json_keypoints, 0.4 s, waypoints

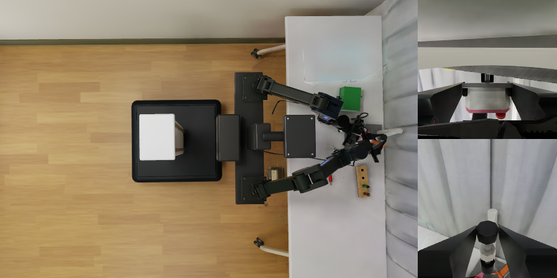R 543 4 273, 89 42 -18, 43 -90 -1, 30. L 550 10 55, 88 -46 -13, 47 88 0, 68. Camera -266 -50 1983, 2 2 -100, 100 1 2
{"right": {"points": [436.1, -47.3, 295.1, 531.9, 26.1, 273.6, 553.3, -19.0, 273.3]}, "left": {"points": [444.9, 65.9, 69.8, 570.8, 49.2, 54.7, 529.4, -28.8, 54.5]}}

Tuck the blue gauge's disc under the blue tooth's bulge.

{"right": {"points": [436.1, -47.6, 295.3, 534.8, 19.9, 274.3, 550.4, -12.8, 274.1]}, "left": {"points": [444.0, 67.3, 71.3, 565.7, 43.8, 55.7, 533.7, -18.2, 55.6]}}
